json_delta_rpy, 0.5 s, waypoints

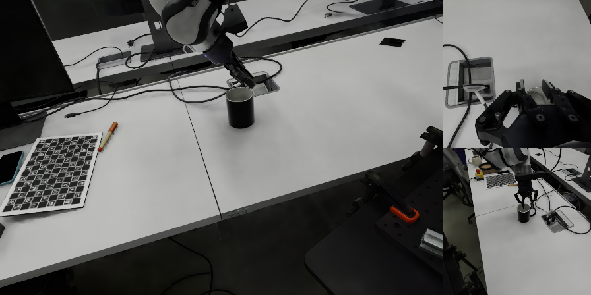R 634 25 124, -28 -52 -81, -88 47 0, 39. Camera 40 468 542, 66 -35 -67, -56 -82 -12

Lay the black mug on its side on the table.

{"arm": {"position": {"x": -20.9, "y": 52.4, "z": 0.3}, "rotation": {"roll": -0.3, "pitch": 0.1, "yaw": 0.3}}}
